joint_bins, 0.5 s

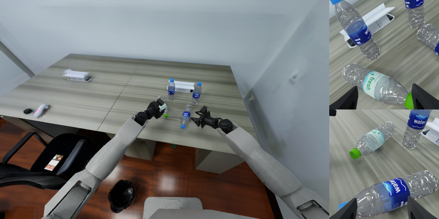R joints -10 -38 28 98 -24 -16 22, 619 -132 144, 65 65 -38, 73 -67 11, 55. L joints 17 32 -33 -95 11 20 14, 680 97 168, 77 -52 -37, -64 -69 -34, 59. Torso joints -275. Base. Camera 157 62 766, 64 2 -77, 2 -100 -1

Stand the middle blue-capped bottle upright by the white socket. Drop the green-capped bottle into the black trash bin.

156 154 106 147 95 81 82 158 101 101 158 117 160 164 105 169 128 128 128 128
